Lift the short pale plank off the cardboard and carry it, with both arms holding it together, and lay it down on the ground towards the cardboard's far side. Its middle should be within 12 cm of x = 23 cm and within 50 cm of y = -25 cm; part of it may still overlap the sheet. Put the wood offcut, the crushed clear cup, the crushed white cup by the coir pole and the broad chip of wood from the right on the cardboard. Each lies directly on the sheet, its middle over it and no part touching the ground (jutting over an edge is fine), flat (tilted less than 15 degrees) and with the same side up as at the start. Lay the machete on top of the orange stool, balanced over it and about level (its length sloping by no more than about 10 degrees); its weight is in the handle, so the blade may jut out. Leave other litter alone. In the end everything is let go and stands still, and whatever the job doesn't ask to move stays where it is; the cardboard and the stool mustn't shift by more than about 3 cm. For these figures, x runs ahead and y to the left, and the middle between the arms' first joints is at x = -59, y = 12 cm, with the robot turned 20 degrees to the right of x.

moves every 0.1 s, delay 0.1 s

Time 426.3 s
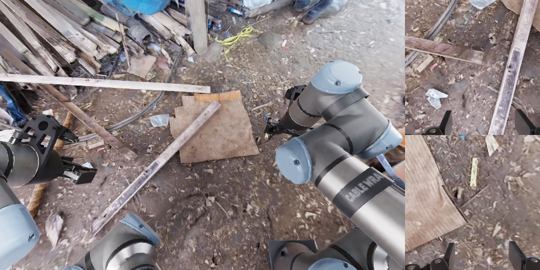C565 R563658319500600500596500470064 L421633285504597523591506459071

R386500534500517500500 L517563471491517501495
R386500534500517500500 L516562473492516501500
R386500534500517500500 L514561476493514500500
R386500534500517500500 L513559478494512500500
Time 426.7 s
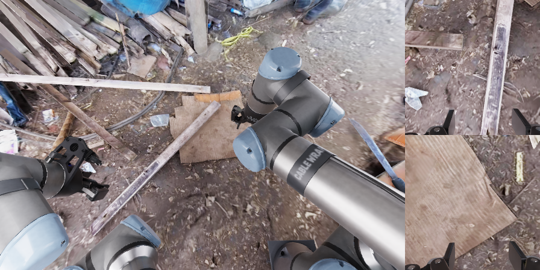C565 R537658328500600500590500457064 L425648278505599515584504446066

R388503534500517500500 L510555482495510500500
R390507533500517500500 L509552485496508500500
R399518530500515500500 L506545489497506500500
R409529527500514500500 L505541491498505500500
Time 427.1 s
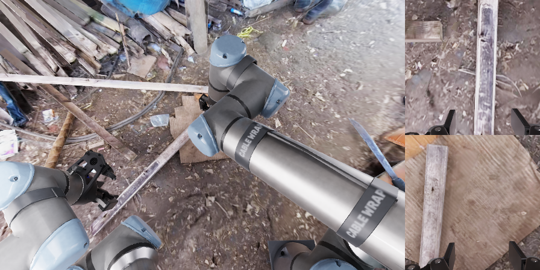C565 R510658337500600500583500445064 L427662273506599510579501439065

R431539520500510500500 L504533494499504500500
R449546515500508500500 L503528496
R469543509500505500500 L502521498
R482538505 L501515499
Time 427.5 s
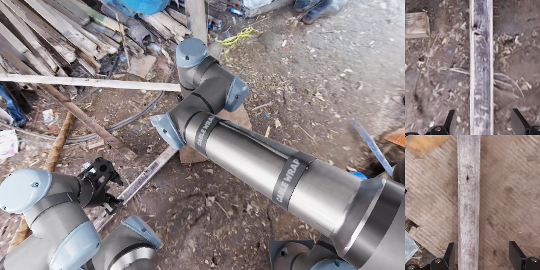C565 R492666342500600500578500437064 L428670272507599509577500436065

R490527502 L500510499
R495518500 L500507499
R497511499 L500504499
R498506499 L500503500
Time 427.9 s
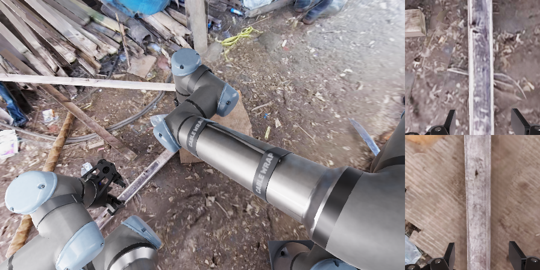C565 R489674343500600500576500436064 L428673271507599509576500436065

R499504499
R499502499
R499502499
R499501498
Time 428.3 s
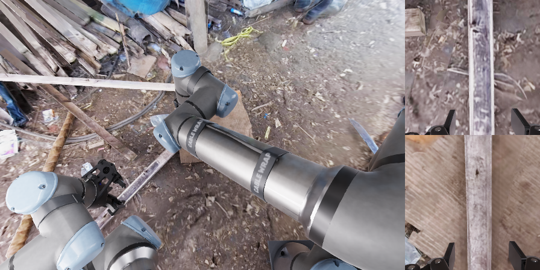C565 R489674343500600500576500435064 L428674272507599509576500436065

R499501498
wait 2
R499504499 L501503500
R499507500 L501506501
R499520501 L502518502
R499532501 L503530504
R499539501 L503537504
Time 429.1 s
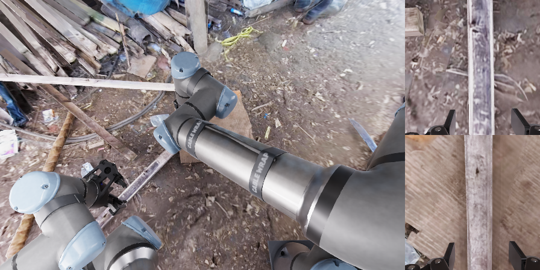C565 R489677343500600500576500435064 L429676272507599509576500436065

R499542501 L503541503
R500536500 L502535502
R500529500 L501528501
R500519500 L501519500
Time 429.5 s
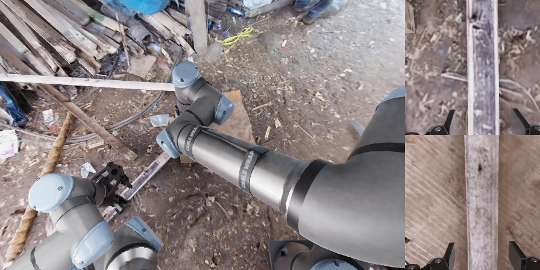C565 R488686344500600500576500435064 L429684273507599508576500436065

R500512500 L500512500
R500507500500500500460 L500506500499500500460
R501504500500500500460 L500503500499500500460
R501502500500500500460 L500501500500500500460
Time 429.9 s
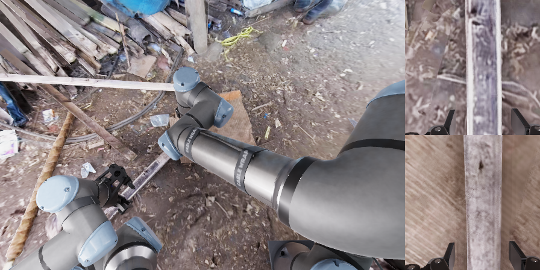C565 R488689344500600500576500435064 L429688273507599508576500436065

hold
R500501500500500500460 L500500501500500500460
R500501500500500500461 L500500501500500500460
R500501500500500500461 L500499501500500500462
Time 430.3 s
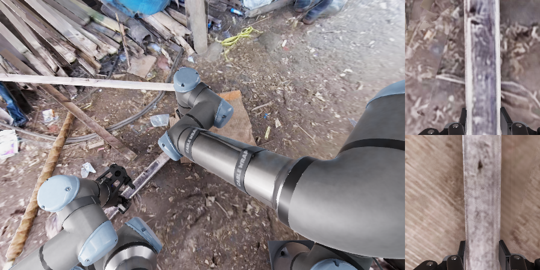C565 R488689343500600500576500435040 L429688272507599508576500436039

R500501500500500500461 L500499501500500500462
R500500500 L500500500500500500462
hold
R500499500
hold
R500496500 L500496500
R500492500 L500493500
R501475500 L500475500
R500457500 L500458501
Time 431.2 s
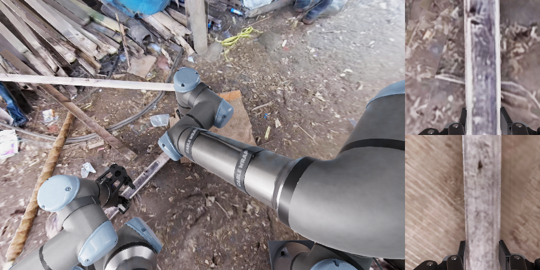C565 R489689343501600500576500436040 L430688272507599507576499436039

R511438511500502500490 L506440516500502500490
R523425521500504500490 L512427530500504500490
R543432538500508500490 L524435555501508500490
R559444552501511500490 L533447575501511500490
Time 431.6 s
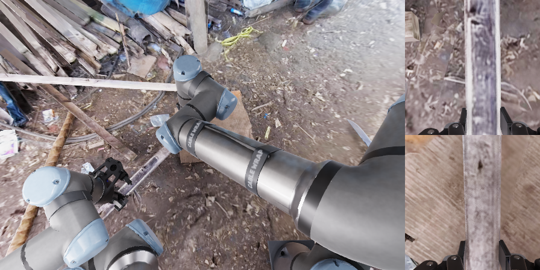C565 R491677345501600500576499434040 L431676275507599507576499434039

R572462562501513500490 L542467592501513499490
R580477569501515499490 L547482603501515499490
R585487573501516499490 L551494609500515499490
R587494574501516499490 L553501612500516499490
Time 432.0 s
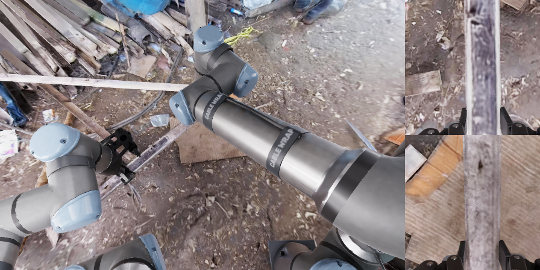C565 R506667359501600500569500427040 L439666295509599507568499427039

R587497574501516499490 L555504614500516499490
R587499574501516499490 L555505615500516499490
R586499574500516499490 L556506615501516499490
R586500573500516499490 L557506616501516499490
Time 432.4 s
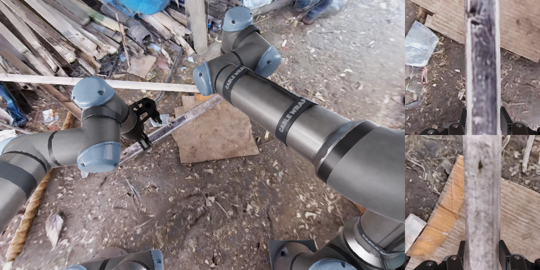C565 R527666376502600501558499419040 L452666322510599506558499419039

R585500573500516499490 L557506616501516500490
R585500572501516499490 L558505617501516500490
R584500571501516499490 L559505617501516500490
R583500571501516499490 L559505617501516499490
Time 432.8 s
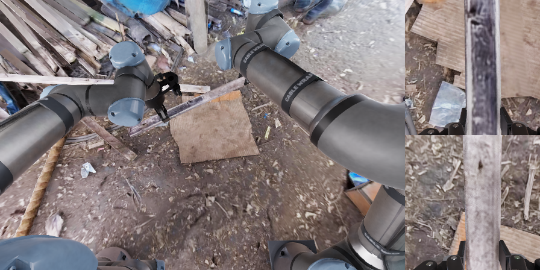C565 R547666393503600500547499412040 L466667350512599505547499412039

R582500571501516499490 L560505617501516499490
R581500570501516499490 L560505617500516499490
R580501569500516499490 L561505617500516499490
R580501569500516499490 L562505617500516499490
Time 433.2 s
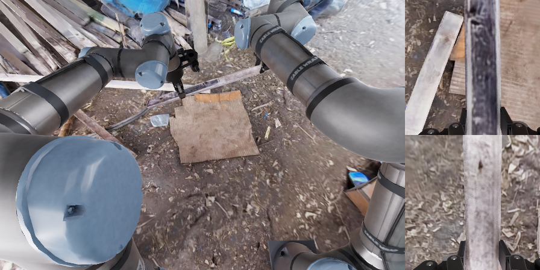C565 R566666410504600501535499406040 L480668378513599504535499406039

R576508566500516500490 L561513613501515499490
R573516563501515500490 L559520609501515499490
R561533553501513500490 L550536591501513499490
R551548543501511500490 L542551575501511499490
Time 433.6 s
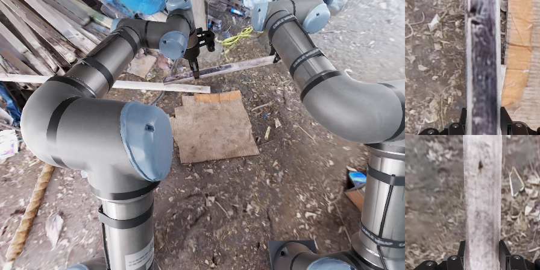C565 R586669428504600501521500402040 L496672409514599502521499402039

R535558529500507500490 L528560550500507500490
R522563518500505500490 L518565531500505500490
R513553510 L510555517
R507542506 L504543509
